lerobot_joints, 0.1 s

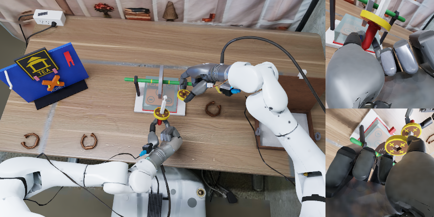R joints -19 -51 -31 -119 -9 -23 66, 499 -79 248, -36 24 -90, -93 -17 32, 45, tips -65 -137 233, -64 -196 232, -28 -136 138, -7 -141 132, 7 -153 121. L joints 13 47 92 -136 137 -39 -46, 447 12 123, 97 25 7, 26 -93 -28, 15, tips -61 155 218, -62 180 219, -32 148 126, -15 158 120, 5 161 111. Camera 110 -17 1036, 39 2 -92, 5 -100 0
{"right_j1.pos": -18.7, "right_j2.pos": -51.2, "right_j3.pos": -31.2, "right_j4.pos": -118.8, "right_j5.pos": -9.0, "right_j6.pos": -23.2, "right_j7.pos": 65.5, "right_grip.pos": 48, "right_thumb_x.pos": -65.0, "right_thumb_y.pos": -136.6, "right_thumb_z.pos": 232.5, "right_index_x.pos": -63.7, "right_index_y.pos": -196.2, "right_index_z.pos": 232.4, "right_middle_x.pos": -28.2, "right_middle_y.pos": -136.3, "right_middle_z.pos": 137.7, "right_ring_x.pos": -6.8, "right_ring_y.pos": -140.8, "right_ring_z.pos": 132.4, "right_little_x.pos": 6.8, "right_little_y.pos": -152.6, "right_little_z.pos": 120.7, "left_j1.pos": 13.5, "left_j2.pos": 46.9, "left_j3.pos": 92.4, "left_j4.pos": -136.5, "left_j5.pos": 136.7, "left_j6.pos": -39.3, "left_j7.pos": -46.0, "left_grip.pos": 15, "left_thumb_x.pos": -60.7, "left_thumb_y.pos": 154.8, "left_thumb_z.pos": 217.8, "left_index_x.pos": -61.7, "left_index_y.pos": 180.4, "left_index_z.pos": 218.6, "left_middle_x.pos": -31.8, "left_middle_y.pos": 148.4, "left_middle_z.pos": 125.7, "left_ring_x.pos": -15.4, "left_ring_y.pos": 157.5, "left_ring_z.pos": 120.1, "left_little_x.pos": 4.8, "left_little_y.pos": 161.5, "left_little_z.pos": 111.0}

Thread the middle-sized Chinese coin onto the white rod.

{"right_j1.pos": -7.4, "right_j2.pos": -45.5, "right_j3.pos": -40.2, "right_j4.pos": -108.8, "right_j5.pos": -4.0, "right_j6.pos": -16.8, "right_j7.pos": 66.1, "right_grip.pos": 0, "right_thumb_x.pos": -65.0, "right_thumb_y.pos": -136.6, "right_thumb_z.pos": 232.5, "right_index_x.pos": -63.7, "right_index_y.pos": -196.2, "right_index_z.pos": 232.4, "right_middle_x.pos": -28.2, "right_middle_y.pos": -136.3, "right_middle_z.pos": 137.7, "right_ring_x.pos": -6.8, "right_ring_y.pos": -140.8, "right_ring_z.pos": 132.4, "right_little_x.pos": 6.8, "right_little_y.pos": -152.6, "right_little_z.pos": 120.6, "left_j1.pos": 13.5, "left_j2.pos": 46.9, "left_j3.pos": 92.4, "left_j4.pos": -136.5, "left_j5.pos": 136.7, "left_j6.pos": -39.3, "left_j7.pos": -46.0, "left_grip.pos": 0, "left_thumb_x.pos": -60.7, "left_thumb_y.pos": 154.7, "left_thumb_z.pos": 217.9, "left_index_x.pos": -61.7, "left_index_y.pos": 180.5, "left_index_z.pos": 218.7, "left_middle_x.pos": -31.8, "left_middle_y.pos": 148.4, "left_middle_z.pos": 125.7, "left_ring_x.pos": -15.4, "left_ring_y.pos": 157.6, "left_ring_z.pos": 120.1, "left_little_x.pos": 4.8, "left_little_y.pos": 161.5, "left_little_z.pos": 111.0}
